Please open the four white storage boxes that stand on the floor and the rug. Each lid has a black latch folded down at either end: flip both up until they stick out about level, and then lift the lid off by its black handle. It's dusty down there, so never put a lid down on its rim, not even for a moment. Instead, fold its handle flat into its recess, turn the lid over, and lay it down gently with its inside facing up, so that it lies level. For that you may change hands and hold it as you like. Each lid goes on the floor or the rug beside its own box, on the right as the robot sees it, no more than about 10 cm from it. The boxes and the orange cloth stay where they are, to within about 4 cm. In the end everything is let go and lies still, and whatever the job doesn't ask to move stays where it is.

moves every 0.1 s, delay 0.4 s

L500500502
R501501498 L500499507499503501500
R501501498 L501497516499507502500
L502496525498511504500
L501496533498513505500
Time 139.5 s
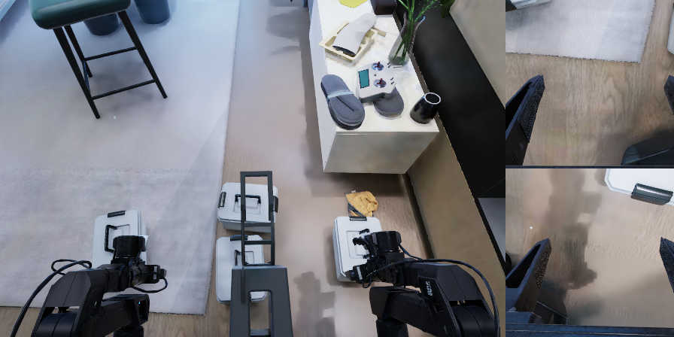C558 R579739310491596525598505517093 L417736309497596528600503502094

R500501498 L498497540498514506500
L499501546497517505500
L497505552497519506500
L492509556497519507500
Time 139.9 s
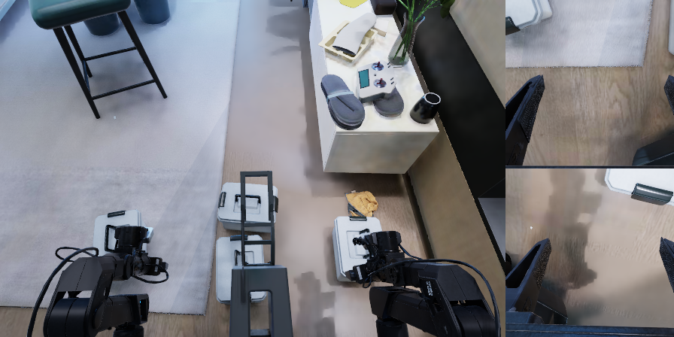C558 R579739310491596525598505517093 L417734318496596528599507488094

L488513558497520507500
L484518559496522506500
L473523558497521508500
L465526555497521509500
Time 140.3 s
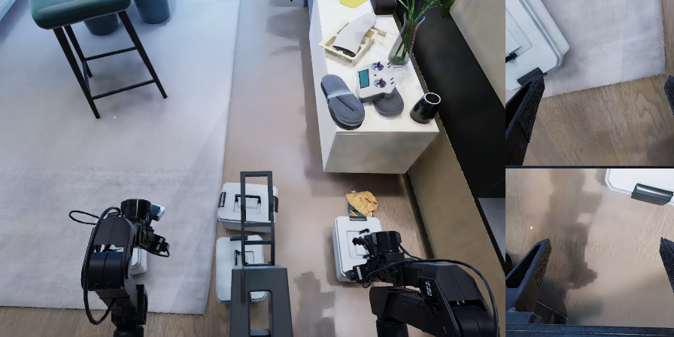C558 R579739310491596525598505517093 L416735338496596527591514461094

L460528550497521508500
L454529546498520507500
L449529539498520506500
L445527532498519506500
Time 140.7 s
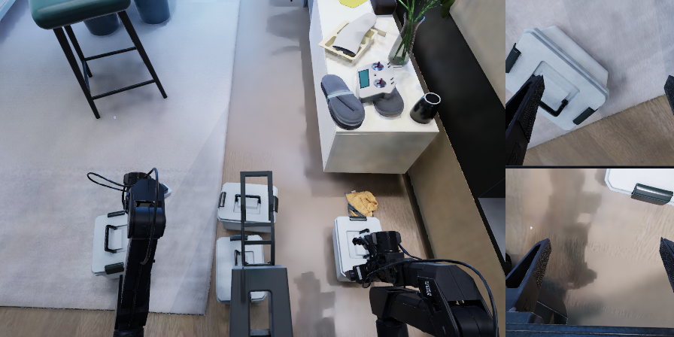C558 R579739310491596525598505517093 L409742361497597524571519432094

L443523525498517506500
L445519518498515505500
L448516512499514505500
L453513508499512504500
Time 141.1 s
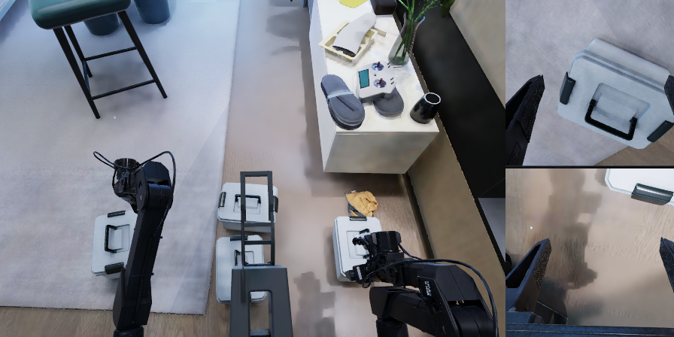C558 R579739310491596525598505517093 L391753377497597524544523413094

L460509504499509503500
L470506502499506503500
L481504499499504502500
L491502498
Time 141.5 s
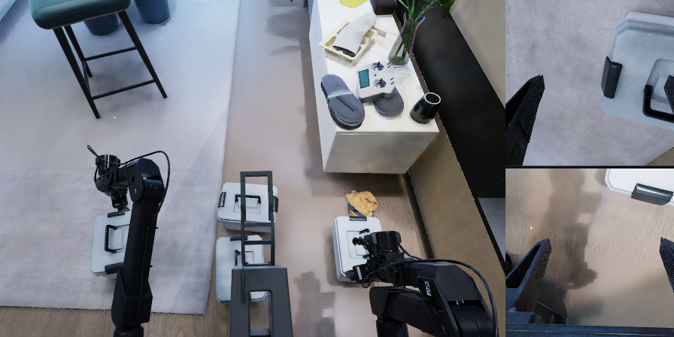C558 R579739310491596525598505517093 L372759383496597523523524406094

L496501498
L498501498
L498501498
L498501498
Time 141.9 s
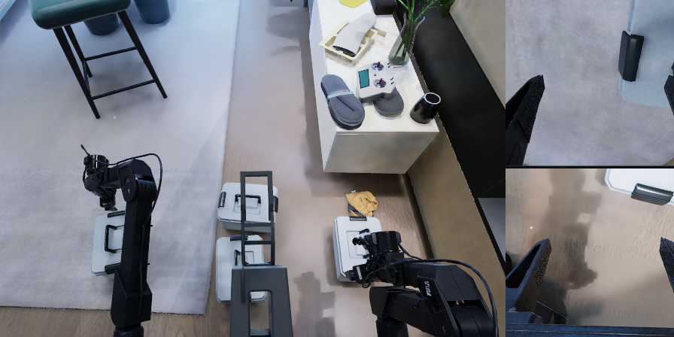C558 R579739310491596525598505517093 L364760384495597523516524404094

L498502497
L498502498
L498501498
hold
hold
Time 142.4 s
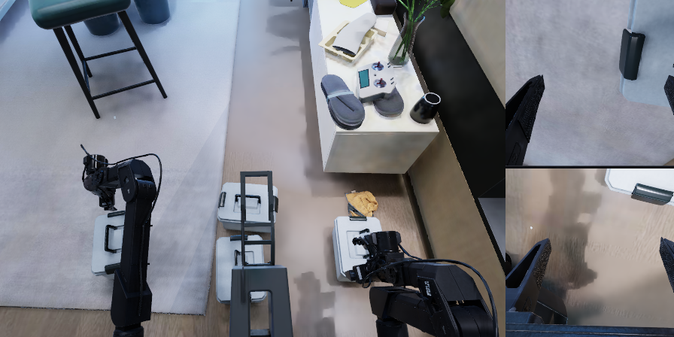C558 R579739310491596525598505517093 L364760384495597523516524404094

hold
hold
L498505501500499500460
L496511501500499500460
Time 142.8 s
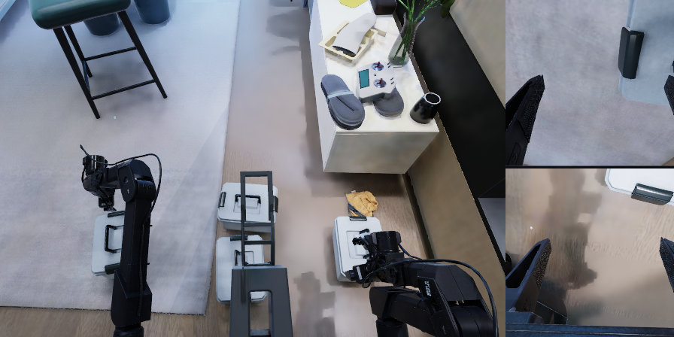C558 R579739310491596525598505517093 L364760384495597523516523404094

L495514501500499500463
L496514501500499500482
L498509502500500500493
L498508502
L497509503501499500500
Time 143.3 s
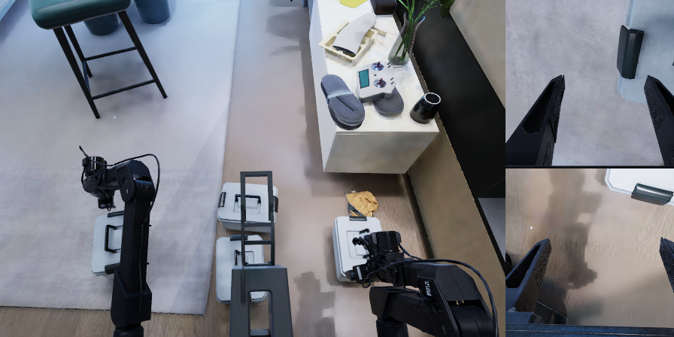C558 R579739310491596525598505517093 L362763383495597522517523404050

L497510502
L497509501
L498508502
L498508503
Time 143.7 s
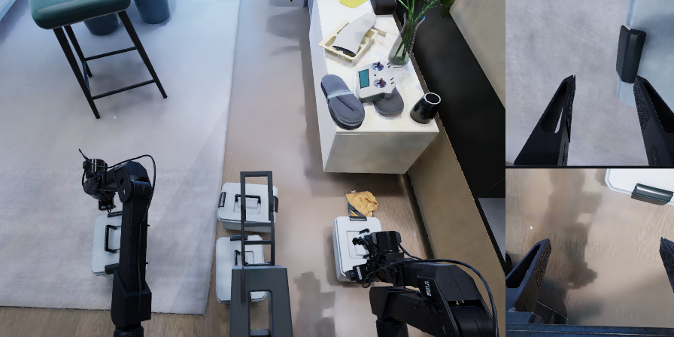C558 R579739310491596525598505517093 L361767383495597522518523404044

L498507502
L498506501
L499506501
L500506502
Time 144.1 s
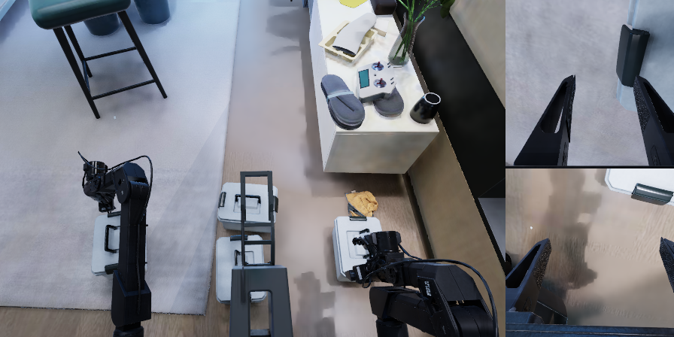C558 R579739310491596525598505517093 L360770383495597522518523404044

L500505502
L500505501500499500500
L500505501
L500504501
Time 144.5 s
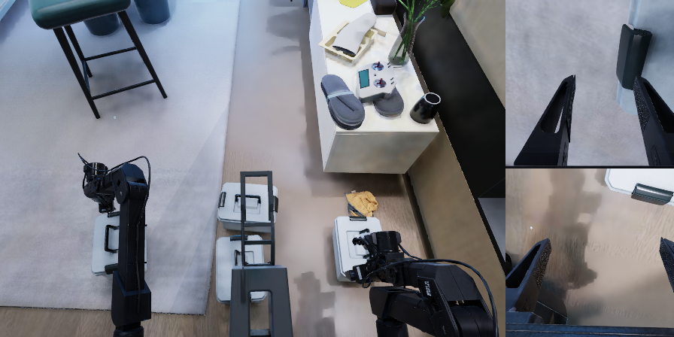C558 R579739310491596525598505517093 L359772383495597522518523404044

L500503501
L501503500
L501504500
L501504499
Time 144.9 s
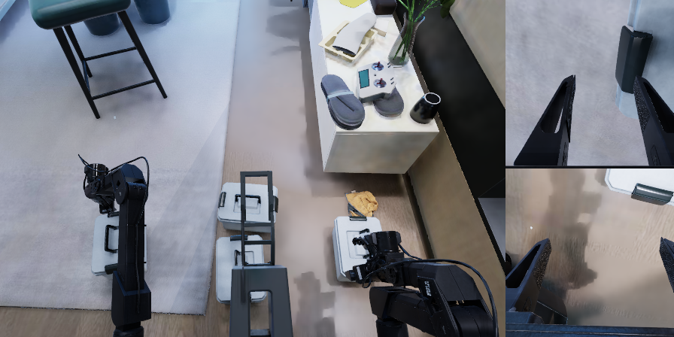C558 R579739310491596525598505517093 L359773383495597522519523404044

L501504498
L501505498
L501505499
L501505499
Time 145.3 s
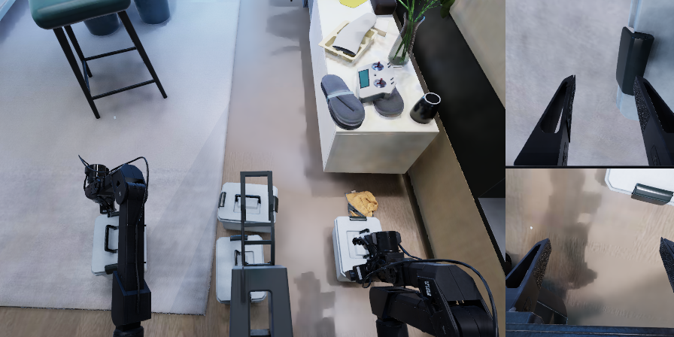C558 R579739310491596525598505517093 L359774383495597523518523405044

L501503499
L501502499
hold
hold
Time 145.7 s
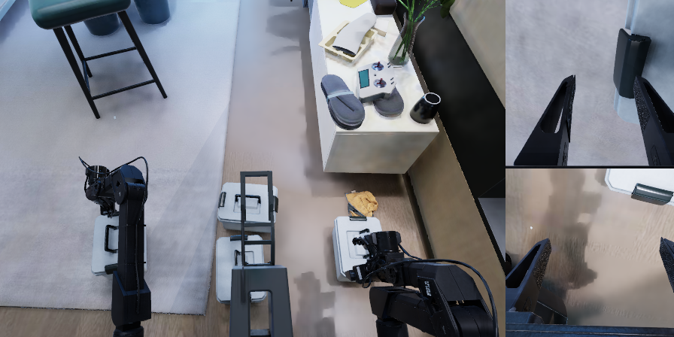C558 R579739310491596525598505517093 L359775383495597523519523405044

hold
hold
hold
hold
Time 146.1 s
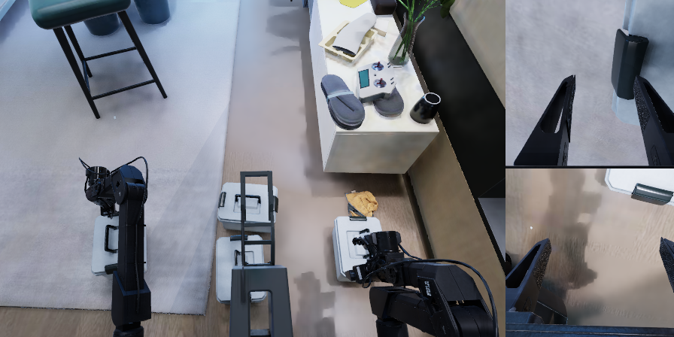C558 R579739310491596525598505517093 L359776382495597523519523405044

hold
L500503500
L500507498
L500507498
L500507496
L500506497500501500500
L500507497
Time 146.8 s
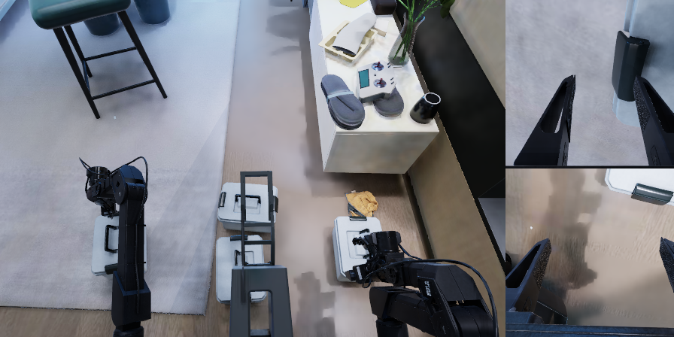C558 R579739310491596525598505517093 L359777383494597523518524405044

L499505498
L500505498
L500505499
L500504499
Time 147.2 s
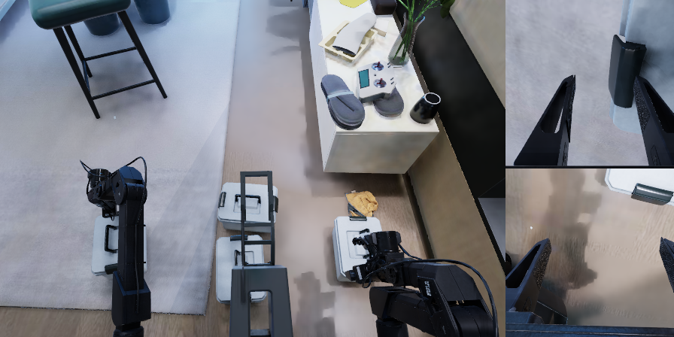C558 R579739310491596525598505517093 L359779382494597523518524405044

L499504499
L499505499
L499506499
L499506499
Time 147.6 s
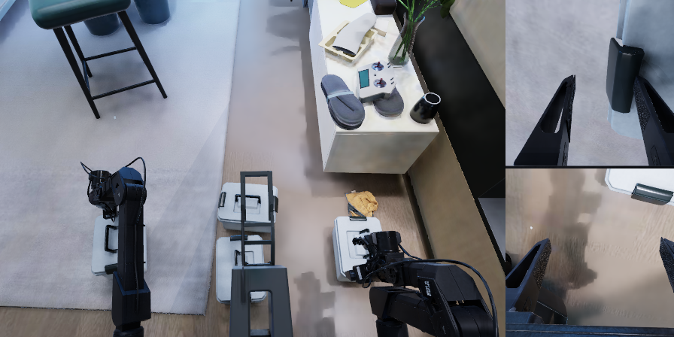C558 R579739310491596525598505517093 L359781381495597523518524405044

L499507499
L500507500
L500507500
L500506500
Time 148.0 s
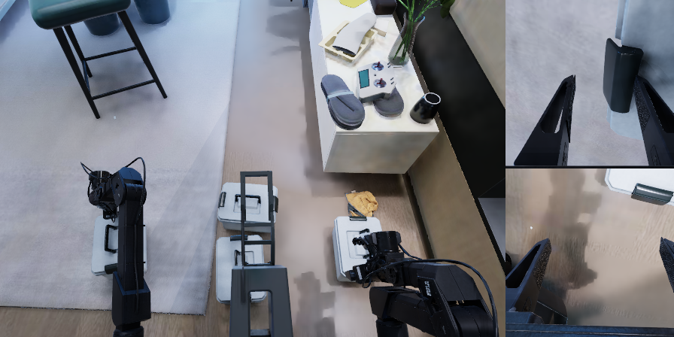C558 R579739310491596525598505517093 L359781381494597523518523405044

L500504501
L500503502
L500504502
L499503501
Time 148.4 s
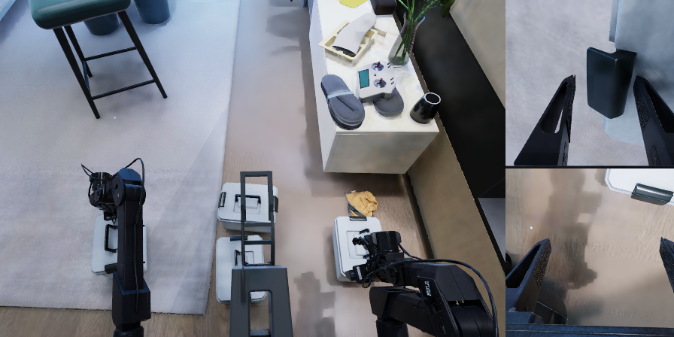C558 R579739310491596525598505517093 L359783381495597522519523404044

L499504501
L500505501
L500504500
L500504500
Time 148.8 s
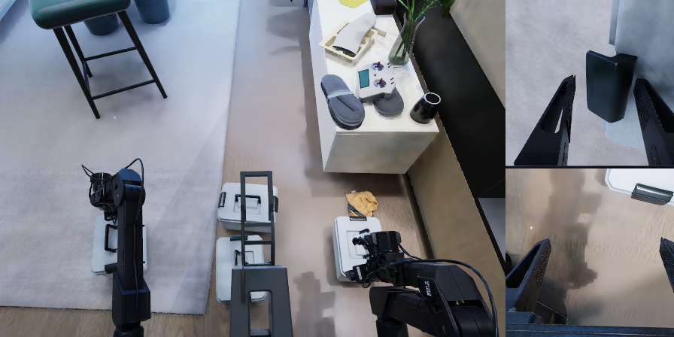C558 R579739310491596525598505517093 L359784381494597523518523404044

L500504499
L500504499
L500504499
L500504499
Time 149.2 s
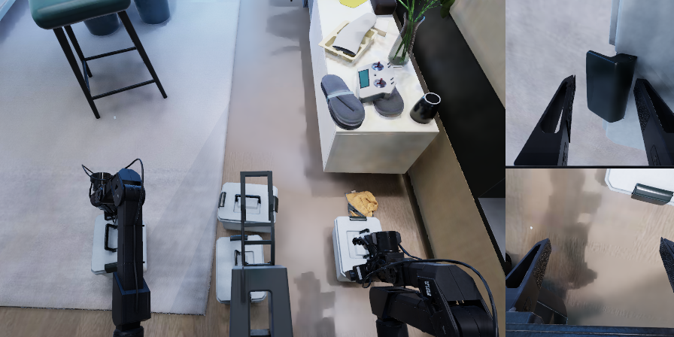C558 R579739310491596525598505517093 L359784381494597523518524405044

L500504499
L500504499
L500504499
L500504499
L500504499
L500504499
L500504499
L500501497
L501499494
L501494494
L501489494
L501486496
L500483499
L500482500
L499483499
L499483499
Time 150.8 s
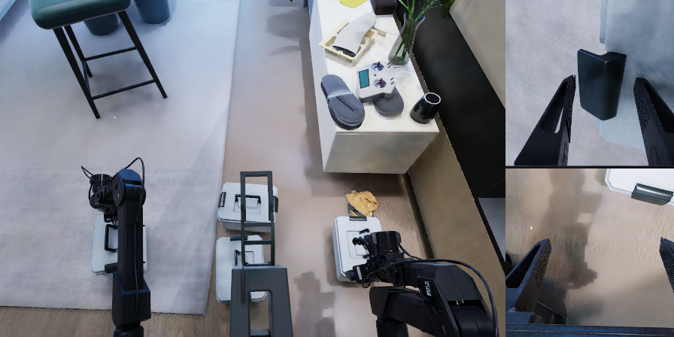C558 R579739310491596525598505517093 L359782379495597523519523405044

L500483499
L500488500
L500493500
L500497499
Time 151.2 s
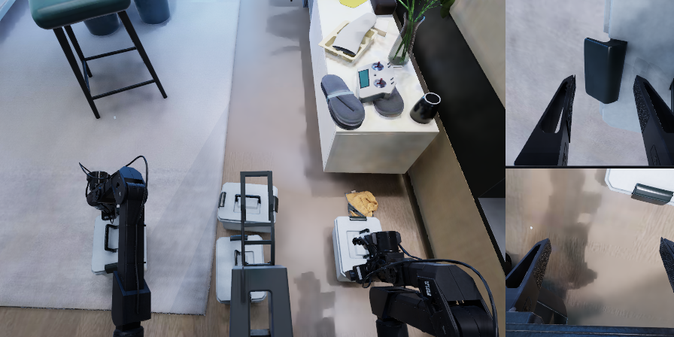C558 R579739310491596525598505517093 L359777379495597523519523405044

L500497499
L500497500
L500497500
L500497500
